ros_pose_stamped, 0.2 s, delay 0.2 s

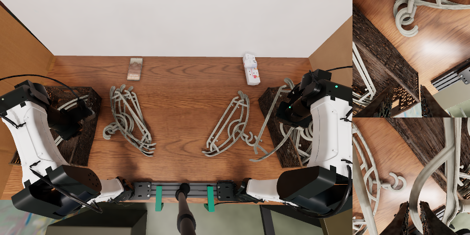R 270 -389 201, 2 -18 -98, -48 -86 15, 11. L 222 408 215, -1 0 -100, -65 -76 0, 31. Camera 61 31 791, 36 1 -93, 1 -100 -1
right_pose: {position: {x: 0.2704, y: -0.3886, z: 0.2012}, orientation: {x: 0.964, y: -0.248, z: 0.034, w: 0.087}}
right_gripper: {position: 0.0110}
left_pose: {position: {x: 0.2223, y: 0.4078, z: 0.2151}, orientation: {x: 0.938, y: -0.345, z: -0.004, w: 0.001}}
left_gripper: {position: 0.0307}

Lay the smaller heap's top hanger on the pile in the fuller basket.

right_pose: {position: {x: 0.2645, y: -0.4461, z: 0.2145}, orientation: {x: 0.965, y: -0.212, z: -0.007, w: 0.153}}
right_gripper: {position: 0.0000}
left_pose: {position: {x: 0.2223, y: 0.4078, z: 0.2154}, orientation: {x: 0.939, y: -0.345, z: -0.003, w: 0.000}}
left_gripper: {position: 0.0318}
